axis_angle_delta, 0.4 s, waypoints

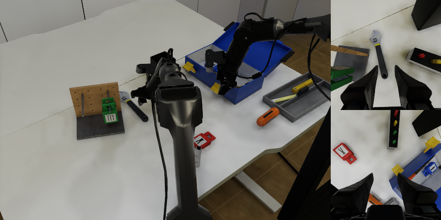R 370 -108 126, 22 10 -97, 81 -57 13, 59. L 502 110 64, 48 8 -87, -20 -96 -20, 40. Camera -230 524 803, 61 -41 -68, -56 -83 0

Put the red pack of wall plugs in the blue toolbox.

right position: -7.0 8.9 -3.6; rotation: 0.00 0.21 0.98 25.2; gripper: 6.5
left position: 3.5 2.4 -0.6; rotation: -0.41 -0.46 0.79 13.3; gripper: 4.0
